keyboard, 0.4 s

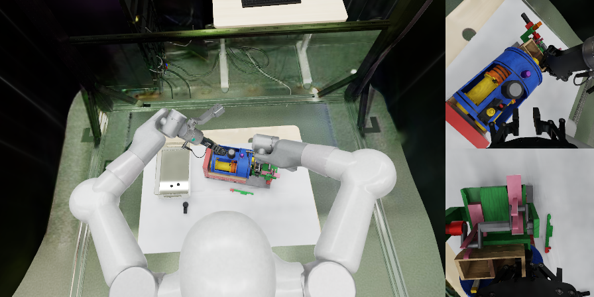R 129 1082 419, 0 100 1, -20 1 -98, 4. L -22 969 459, 63 78 -1, 55 -45 -70, 21. Camera 1229, -2 90 43, 100 2 0

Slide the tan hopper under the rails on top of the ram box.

R> s4 x4 L> x1
